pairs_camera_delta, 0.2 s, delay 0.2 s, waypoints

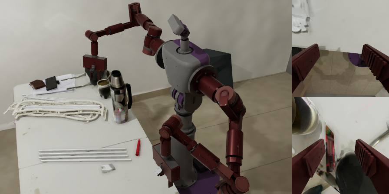R -358 -135 2281, -5 88 46, -95 -19 26, 45. L 94 379 1484, 5 79 61, -47 -52 71, 66. Base. Head -20 54. Camera 1279, 0 -83 -56

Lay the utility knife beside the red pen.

R: position x=+13 y=-5 z=+15 rotation rx=-1.0 ry=+0.7 rz=+0.2 grip=+1 | L: position x=+1 y=+0 z=+0 rotation rx=+0.0 ry=-0.1 rz=+0.1 grip=+1 | base forward=+0 left=+0 turn_left=-0.2 | head pan=+0.2 tilt=-0.1
